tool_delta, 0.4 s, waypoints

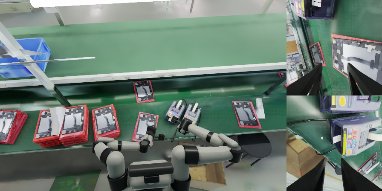R 317 1106 471, 27 88 40, 46 -48 75, 27. L 63 1161 466, 30 62 73, -18 78 -60, 43. Camera 1303, -1 83 56, 100 2 0

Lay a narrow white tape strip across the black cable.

R500500499501501500501 L581479571535515514488
